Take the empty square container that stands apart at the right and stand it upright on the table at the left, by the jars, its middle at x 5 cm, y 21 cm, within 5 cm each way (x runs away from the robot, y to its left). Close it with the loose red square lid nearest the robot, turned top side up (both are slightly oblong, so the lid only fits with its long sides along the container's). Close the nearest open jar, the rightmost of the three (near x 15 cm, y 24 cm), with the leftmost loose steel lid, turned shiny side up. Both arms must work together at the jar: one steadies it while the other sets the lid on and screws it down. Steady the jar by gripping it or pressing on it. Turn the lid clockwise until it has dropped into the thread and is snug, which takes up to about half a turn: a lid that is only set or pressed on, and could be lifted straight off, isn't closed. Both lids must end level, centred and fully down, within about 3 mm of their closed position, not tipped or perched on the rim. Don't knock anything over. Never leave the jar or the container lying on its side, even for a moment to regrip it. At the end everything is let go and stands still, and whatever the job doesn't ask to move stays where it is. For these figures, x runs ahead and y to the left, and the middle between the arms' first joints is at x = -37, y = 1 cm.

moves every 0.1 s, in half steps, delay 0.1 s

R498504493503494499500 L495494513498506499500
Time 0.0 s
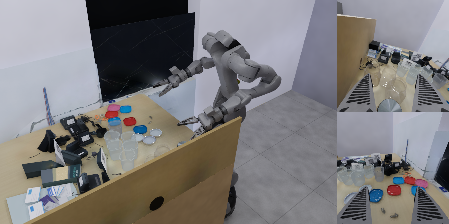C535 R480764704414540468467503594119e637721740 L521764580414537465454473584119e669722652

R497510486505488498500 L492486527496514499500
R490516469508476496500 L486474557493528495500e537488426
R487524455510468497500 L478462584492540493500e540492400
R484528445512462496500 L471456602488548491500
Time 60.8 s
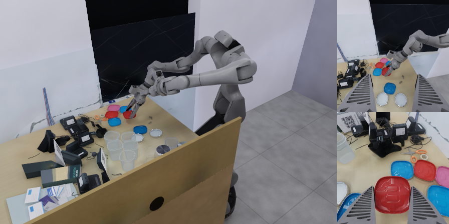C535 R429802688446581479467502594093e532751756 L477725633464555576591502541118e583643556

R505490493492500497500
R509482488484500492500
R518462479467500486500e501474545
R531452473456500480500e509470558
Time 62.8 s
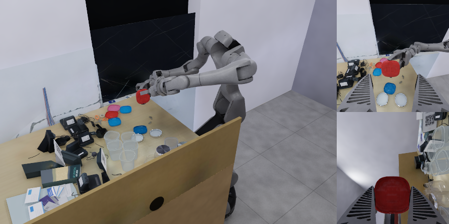C535 R459747655480481404514597478093e551757756 L477725633464555576591502541118e583643556

R520458480460500481500
R516468485469500485500
R512478490480500491500
R509486493488500493500
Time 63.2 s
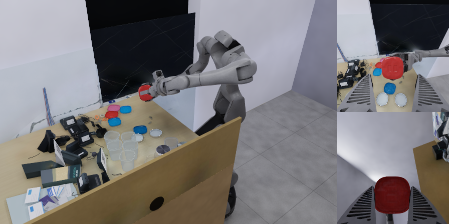C535 R463739650477460411525586455092e556761750 L477725633464555576591502541118e583643556

R505496498493500495500e507500505
Re505498510
R499502504
R501502503
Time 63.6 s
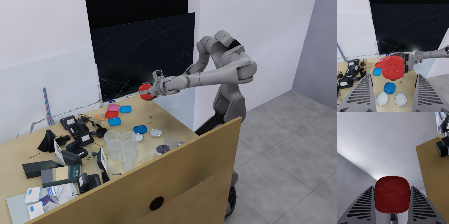C535 R464738649476457413527583451092e557761749 L477725633464555576591502541118e583643556

hold
hold
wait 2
L493508512
L487518523
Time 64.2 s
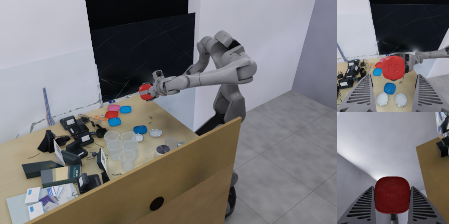C535 R464738649476456413527583451092e557761749 L477725633464555575591502542118e582643556

L481530542501500498494
L476540555501502498494
L481540553
L486536544
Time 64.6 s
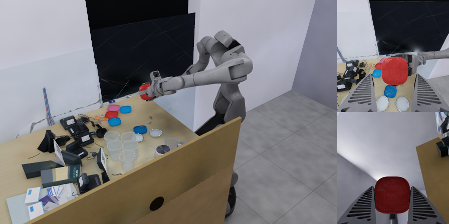C535 R464738649476456413527583451092e557761749 L472730639464555575591503542112e576643558

L488526532e473516503
L492520527e481516500
L497520514
L498514510
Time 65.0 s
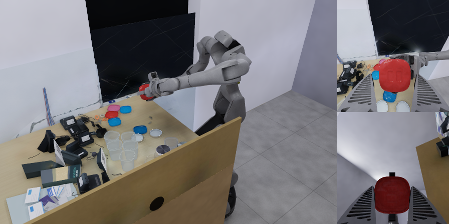C535 R464738649476456413527583451092e557761749 L469735647465555576591502541112e569645559

L500508506500500500492
L499504502500500500492
L502502501500500500484
L500500500500500500484
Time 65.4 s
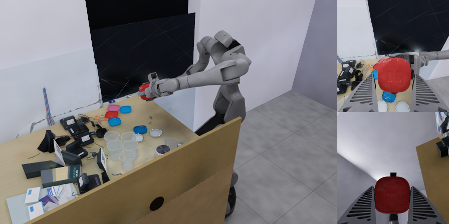C535 R464738649476456413527583451092e557761749 L469736648465555576591502541100e568646560

L500500500500500500484
L500502500500500500484
L500500500500500500484
L500500500500500500484
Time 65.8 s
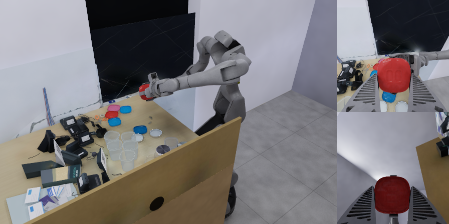C535 R464738649476456413527583451092e557761749 L469736648465555576591502541086e568646560

L500500500500500500492
L500500500500500500492
L500500500500500500492
hold
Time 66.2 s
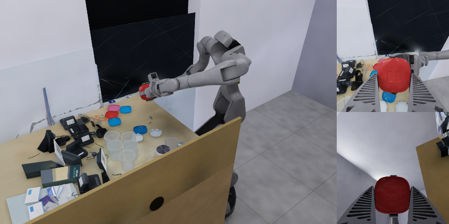C535 R464738649476456413527583451092e557761749 L469736648465555576591502541086e568646560

hold
hold
R500500500500500500518
R500500500500500500518
R500500500500500500511
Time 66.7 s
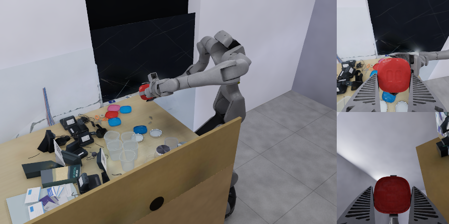C535 R464738649476456413527583451103e557761749 L469736648465555576591502541086e568646560

hold
hold
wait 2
R502506511 L507492488
R507512522 L511484476
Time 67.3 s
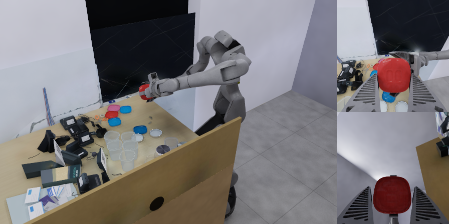C535 R465738650476456413527583451109e558761750 L470736647465555576591502541086e569646560

R512526549 L525488449491504497490
R515536571 L538496429481506493490
R513538577e501480549 L543522418465510492490
R509534576e495476556 L547548417455516488490e507468515
